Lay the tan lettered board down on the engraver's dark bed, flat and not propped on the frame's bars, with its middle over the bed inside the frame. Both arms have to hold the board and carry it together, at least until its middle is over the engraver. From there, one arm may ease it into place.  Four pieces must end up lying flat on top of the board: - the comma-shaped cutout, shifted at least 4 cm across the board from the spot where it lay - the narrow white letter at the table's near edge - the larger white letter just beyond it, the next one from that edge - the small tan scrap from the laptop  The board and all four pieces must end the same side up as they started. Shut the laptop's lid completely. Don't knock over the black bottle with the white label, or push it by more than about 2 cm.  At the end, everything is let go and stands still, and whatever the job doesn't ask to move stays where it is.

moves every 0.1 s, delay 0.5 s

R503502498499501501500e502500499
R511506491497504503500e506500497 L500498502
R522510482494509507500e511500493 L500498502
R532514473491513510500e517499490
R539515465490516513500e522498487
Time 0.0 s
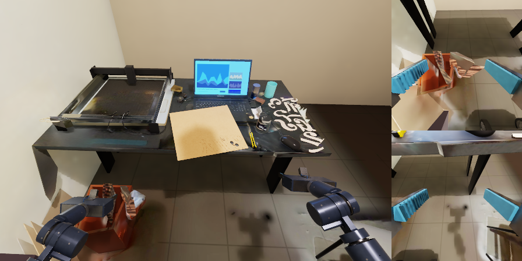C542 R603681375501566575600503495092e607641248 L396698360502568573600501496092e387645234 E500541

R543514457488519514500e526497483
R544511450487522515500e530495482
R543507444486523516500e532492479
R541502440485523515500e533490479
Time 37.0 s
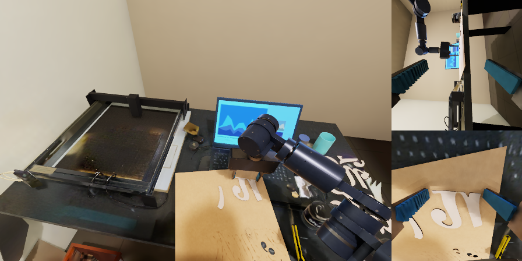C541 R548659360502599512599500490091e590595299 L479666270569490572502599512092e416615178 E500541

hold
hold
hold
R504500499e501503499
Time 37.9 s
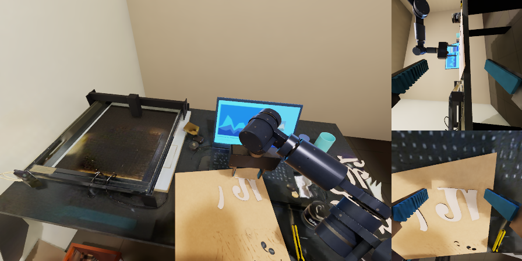C541 R548654359501599512599500490092e590596299 L479666270569490572502599512092e416615178 E500541

R566511478495517501500e515527480
R562513474494516501500e512523481
R550512475495514500500e509518484
R530508482497509500500e506511490
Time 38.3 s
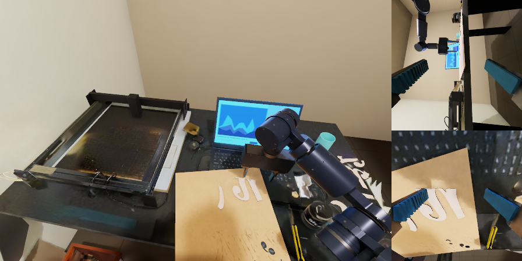C541 R565654356500600509598502478092e595604294 L479665270569490572502599512092e416615178 E500541

R511503493498503500500e502504496
R502501499
hold
hold
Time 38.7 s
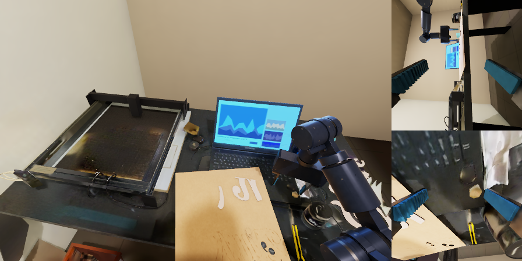C541 R588658347500600503591501458092e600613288 L479665270569490572502599512092e416615178 E500541

hold
R501501500501500500493
R501502500501500500493
R500502500500499500486
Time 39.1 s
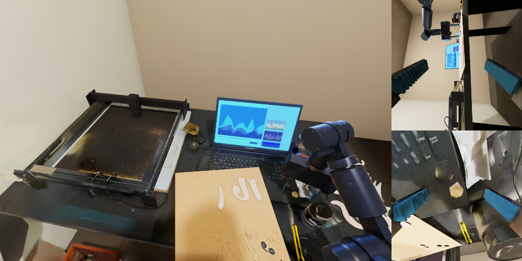C541 R594660344500600500588500453092e601616285 L479665270569490572502599512092e416615178 E500541

R500503500500499500486
R500503500500499500486
R500503500500499500486
R500503500500499501486
R501502500501499500486
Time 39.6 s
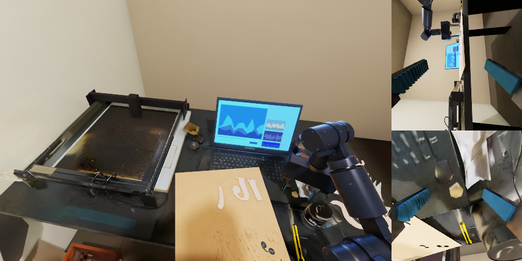C541 R594660344500600501589501454078e601616285 L479665270569490572502599512092e416615178 E500541

R501502500501499500486
R500503500500500500488
R500502500500500500493
R500502500
